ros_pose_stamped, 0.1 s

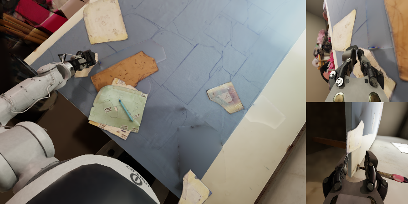R 51 -302 49, 87 30 -39, 39 7 92, 50. L 356 560 49, 86 8 -50, -33 -67 -66, 0. Camera 216 22 882, 18 15 -97, 64 -77 0
right_pose: {position: {x: 0.0507, y: -0.3018, z: 0.0486}, orientation: {x: 0.505, y: 0.663, z: 0.460, w: 0.307}}
right_gripper: {position: 0.0503}
left_pose: {position: {x: 0.3559, y: 0.5603, z: 0.0493}, orientation: {x: -0.801, y: 0.332, z: -0.442, w: 0.231}}
left_gripper: {position: 0.0000}

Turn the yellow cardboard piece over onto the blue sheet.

right_pose: {position: {x: 0.0412, y: -0.3053, z: 0.0215}, orientation: {x: 0.490, y: 0.669, z: 0.450, w: 0.330}}
right_gripper: {position: 0.0505}
left_pose: {position: {x: 0.3558, y: 0.5603, z: 0.0491}, orientation: {x: -0.801, y: 0.331, z: -0.442, w: 0.231}}
